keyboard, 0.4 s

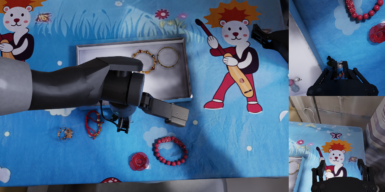R 287 692 369, -10 56 82, 99 -3 15, 72. L -42 851 191, 0 100 -1, -21 -1 -98, 12. Camera 906, 0 96 29, 100 0 0

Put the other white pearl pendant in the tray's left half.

L> a1 r2 w2 x5
